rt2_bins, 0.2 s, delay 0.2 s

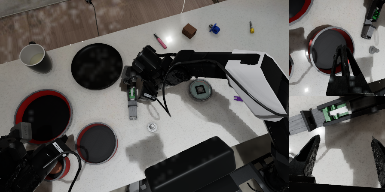R 411 -50 73, 29 25 -92, 76 -65 6, 70. L 334 226 162, 52 -41 -75, -4 -89 46, 0. Camera 186 51 718, 29 -13 -95, -41 -91 0

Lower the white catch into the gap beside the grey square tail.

0 128 121 128 125 131 102 78 128 128 128 128 128 128 255
